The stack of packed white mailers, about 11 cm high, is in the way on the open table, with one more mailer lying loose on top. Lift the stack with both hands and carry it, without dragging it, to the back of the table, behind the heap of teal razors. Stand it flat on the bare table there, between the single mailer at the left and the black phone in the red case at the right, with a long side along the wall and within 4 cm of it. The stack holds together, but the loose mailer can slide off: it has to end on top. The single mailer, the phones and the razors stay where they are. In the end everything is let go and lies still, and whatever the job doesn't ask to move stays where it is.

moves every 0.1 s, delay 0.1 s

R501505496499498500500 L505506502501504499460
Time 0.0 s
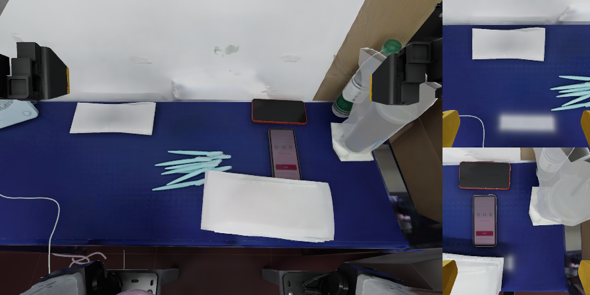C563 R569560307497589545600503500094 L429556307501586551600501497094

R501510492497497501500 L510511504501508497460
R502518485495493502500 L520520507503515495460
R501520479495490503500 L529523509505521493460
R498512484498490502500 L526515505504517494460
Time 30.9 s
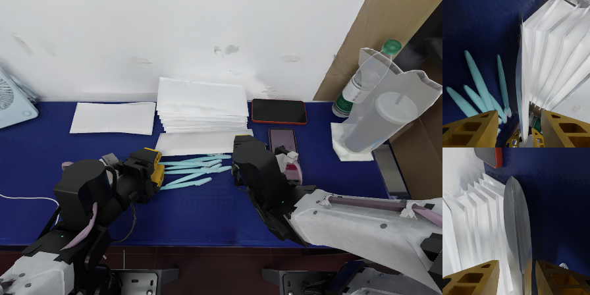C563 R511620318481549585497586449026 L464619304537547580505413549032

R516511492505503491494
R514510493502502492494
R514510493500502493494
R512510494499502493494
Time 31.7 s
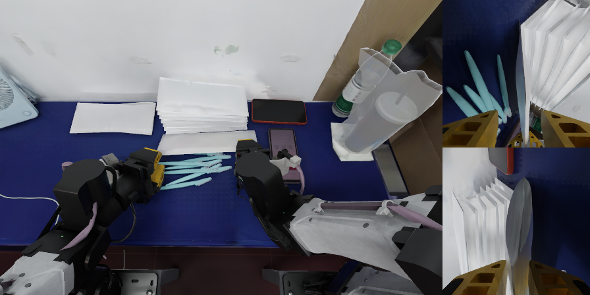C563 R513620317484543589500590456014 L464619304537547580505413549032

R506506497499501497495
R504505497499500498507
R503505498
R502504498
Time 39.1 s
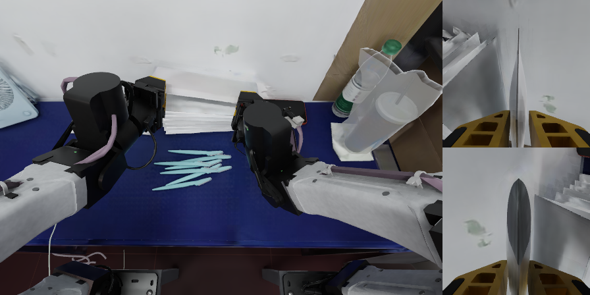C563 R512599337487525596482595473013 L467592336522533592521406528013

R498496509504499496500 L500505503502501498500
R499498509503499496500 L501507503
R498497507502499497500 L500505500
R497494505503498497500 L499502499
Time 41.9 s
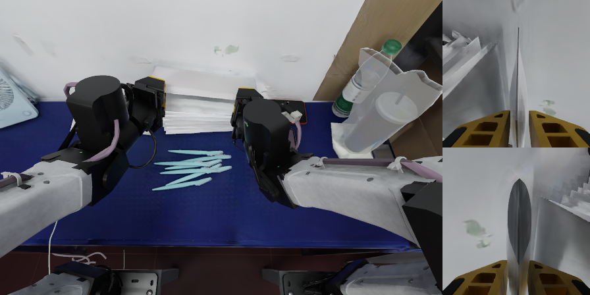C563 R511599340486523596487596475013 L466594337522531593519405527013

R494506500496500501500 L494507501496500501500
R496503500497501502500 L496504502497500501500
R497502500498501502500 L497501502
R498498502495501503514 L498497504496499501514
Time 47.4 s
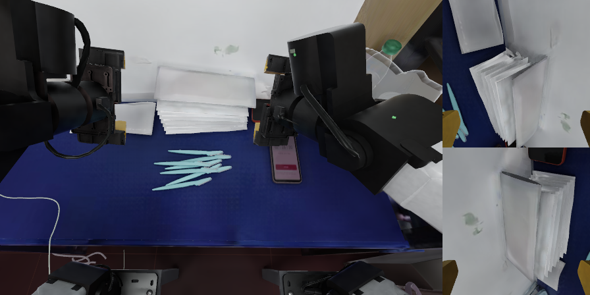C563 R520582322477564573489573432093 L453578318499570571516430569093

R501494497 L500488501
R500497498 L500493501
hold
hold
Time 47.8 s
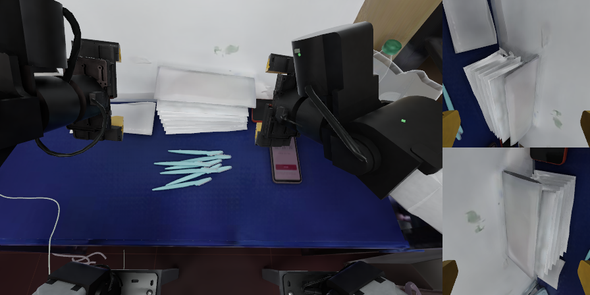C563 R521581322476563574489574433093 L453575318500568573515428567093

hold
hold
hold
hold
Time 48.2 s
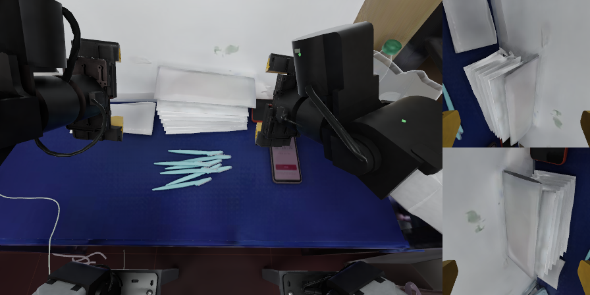C563 R521581322476563574489574433093 L453575318500568573515428567093

hold
hold
hold
hold
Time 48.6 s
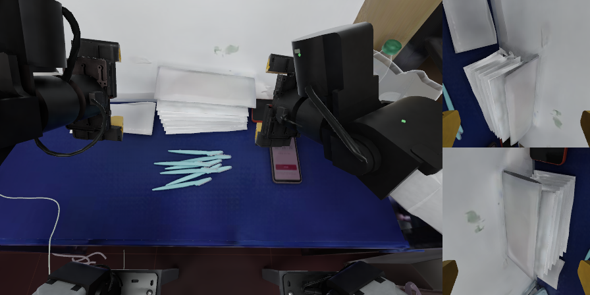C563 R521581322476564574489573433093 L453575318500568573515428567093

hold
hold
hold
hold
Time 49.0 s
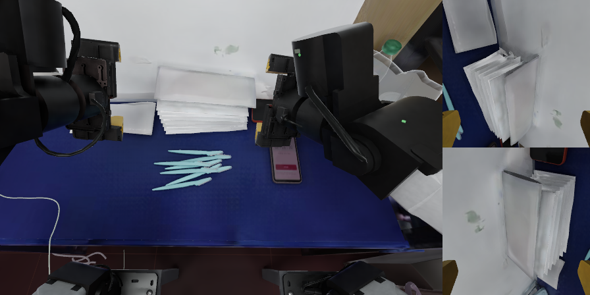C563 R521581322476564574489574433093 L453575318500568573515428567093

done
